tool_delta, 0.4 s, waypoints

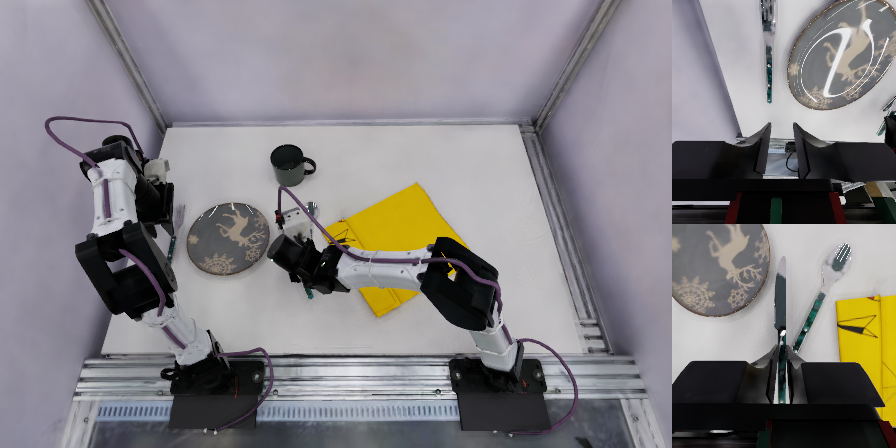R -113 898 424, -34 68 65, 91 6 42, 12. L -417 814 469, -1 99 15, 100 -1 9, 36. Camera 956, -2 86 51, 100 2 0

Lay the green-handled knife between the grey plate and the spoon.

R559494548473500533488 L500500500500500500501
